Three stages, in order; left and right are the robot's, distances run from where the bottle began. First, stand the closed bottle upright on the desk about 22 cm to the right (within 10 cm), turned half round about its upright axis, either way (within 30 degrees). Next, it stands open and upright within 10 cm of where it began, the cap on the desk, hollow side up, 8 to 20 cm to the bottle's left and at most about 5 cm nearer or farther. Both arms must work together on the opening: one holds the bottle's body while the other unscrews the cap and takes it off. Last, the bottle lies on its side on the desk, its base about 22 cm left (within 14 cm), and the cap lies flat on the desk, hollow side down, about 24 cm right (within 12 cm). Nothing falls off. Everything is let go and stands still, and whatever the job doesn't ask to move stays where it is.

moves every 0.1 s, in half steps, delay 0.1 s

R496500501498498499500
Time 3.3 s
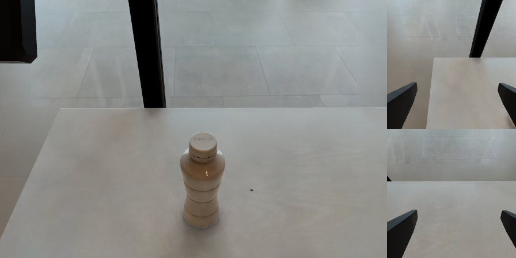C544 R573540322503565576600498497087 L446539324500563578600502498087

R492502504497496497500
R471506512492482493500
R453510517486470490500
R422520522479452481500
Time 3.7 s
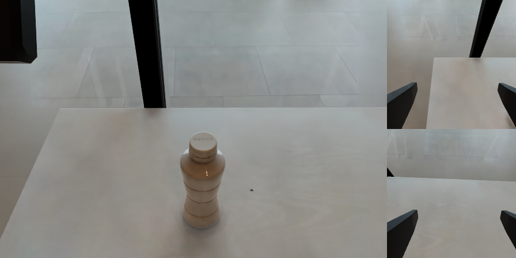C544 R569541324499568573600496505087 L446539324500563578600502498087

R400528526472440477500
R383534520470430474500
R378538510472428477500
R377544500474426477500
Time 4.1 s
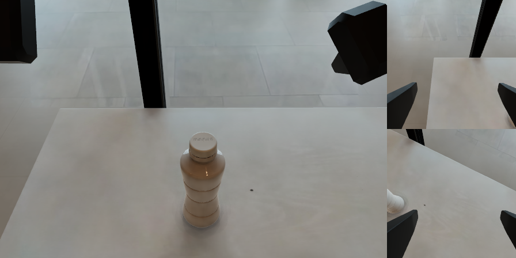C544 R549547328482582554587487548087 L446539324500563578600502498087

R375546491473424479500
R377548479475422480500
R378550469474422482500
R391548460477428487500
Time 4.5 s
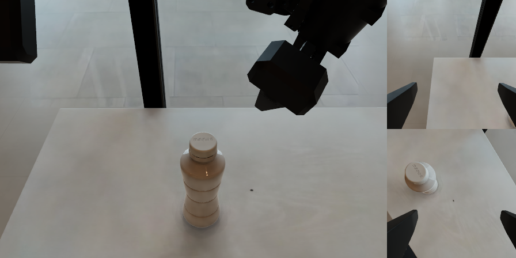C544 R523557325472593524547491588087 L446539324500563578600502498087

R402546457480436490500
R429534466485454493500
R453524475491468495500
R479510487496484499500
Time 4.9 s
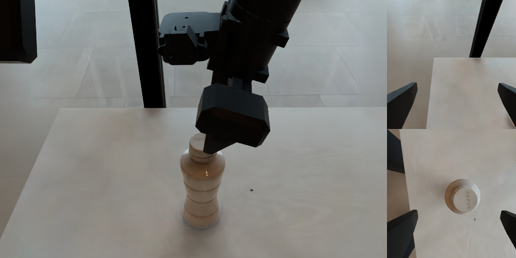C544 R505565317473596501509502600087 L446539324500563578600502498087

R491504495498494499500
hold
hold
hold
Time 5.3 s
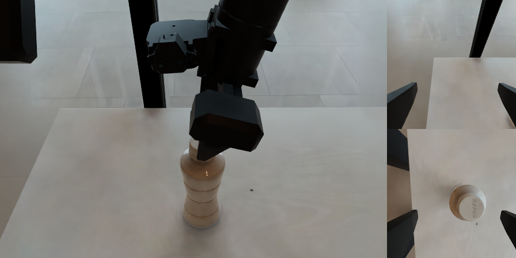C544 R504566316474596498504503600087 L446539324500563578600502498087

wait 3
R503500505
R507502511
R515506519
R518510522
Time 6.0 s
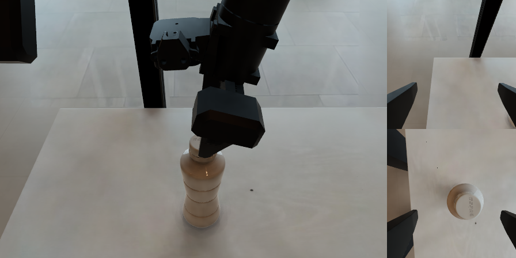C544 R505567318474596498505503600087 L446539324500563578600502498087

R509528519500494500500
R498546512500488500500
R488562505500486500500
R485568502500486500500
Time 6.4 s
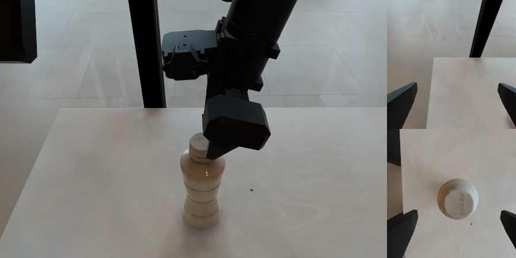C544 R506573321474596497500504600087 L446539324500563578600502498087

R484568499500486500500
R485564500500486500500
R492544500501490498460
R496524499500494500460
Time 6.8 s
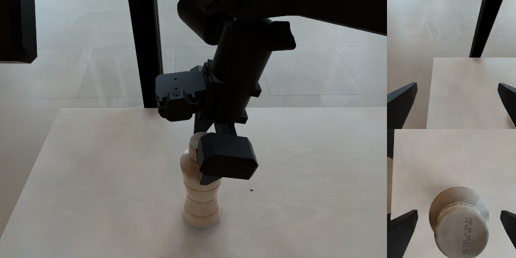C544 R503586321474596494491504599079 L446539324500563578600502498087

R498508499500498500460
R500504500500498500460
R499504502500500500460
R502504501500500500460
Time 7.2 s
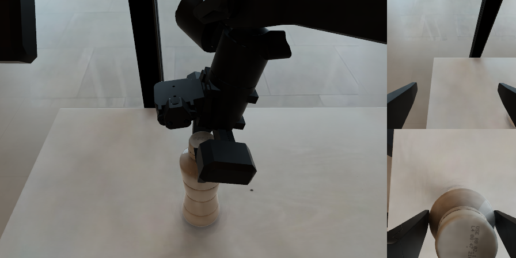C544 R503587320474596494489503599062 L446539324500563578600502498087

hold
hold
R500498500
R500492500
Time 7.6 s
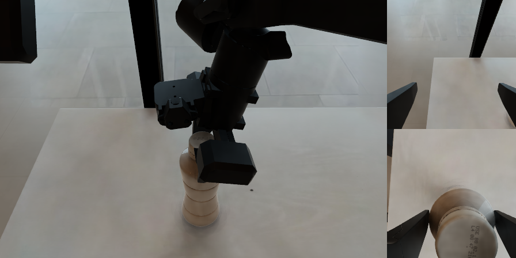C544 R503587320473596494489503599062 L446539324500563578600502498087

R502482501500504500490
R504472501500508500490
R514474502500522500490
R525478501502534501490
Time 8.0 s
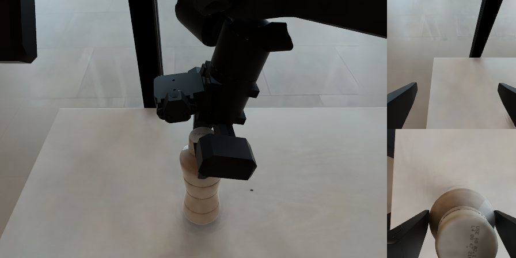C544 R503584320474596494493504600062 L446539324500563578600503498087

R542490500500556500490
R554494502500572500490
R570498503500592500490 L504502501500502500491
R577496501503602499490 L508504502500502500491
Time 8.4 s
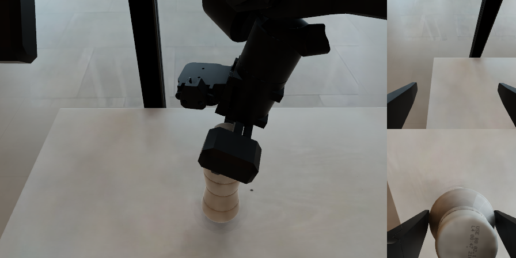C544 R512583321475597505534504594062 L446539324500563578600503498083

R581494502503610499490 L526516510504508499500
R583496503502612501490 L541526515506512500500
R583496503502612501490 L576546517509522499500
R584498501500614500490 L602560515511528497500
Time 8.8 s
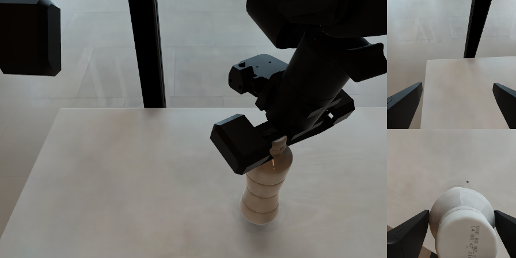C544 R529583321489597521589501545062 L453543326506560579600503491076

R582496500502612501490 L630578505516534496500
R582498498502612501490 L645582492516538496500
R580496498502612501490 L651586478516538495500
R576496498500612500490 L649584466516538495500
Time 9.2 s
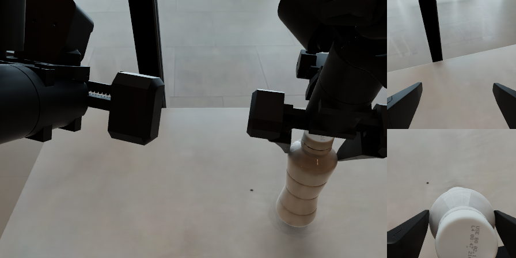C544 R546582321509597523595499468062 L479559326527552581594502467076

R563494499500608500490 L643582452515538492500
R551496499500604500490 L636578446515540492500
R534500500503590499490 L622572437514540490500
R521504500503576499490 L612568430514538490500
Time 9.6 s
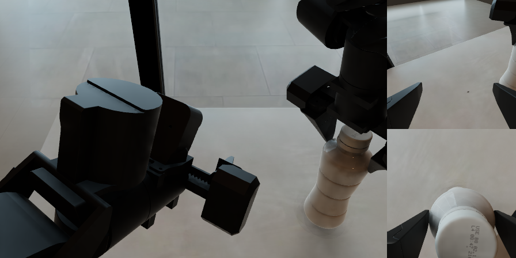C544 R558582320524597509548497412062 L508575316551542575582502443076

R509510499504554501490 L589554429512536489500
R504516499505538504490 L569546431511534491500
R500520500507520504490 L544530446509526492500
R499520502507510504490 L529520459506518494500
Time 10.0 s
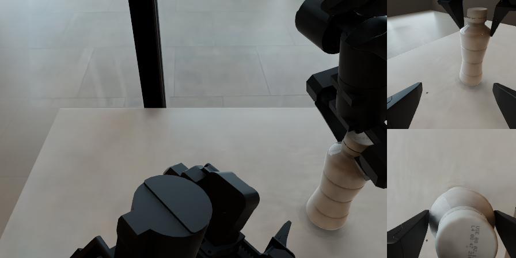C544 R560585320527596502514499401062 L525586302571532563566502425076

R499512502 L515508478501510496500
R500506500 L508504488
L503500497
hold
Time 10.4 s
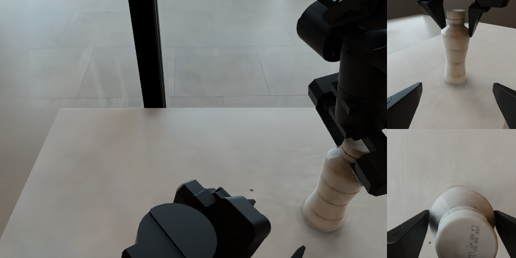C544 R560587320526597504512501401062 L528588298575530558561502421076

hold
hold
R500500500500500500525
R500502500500500500525
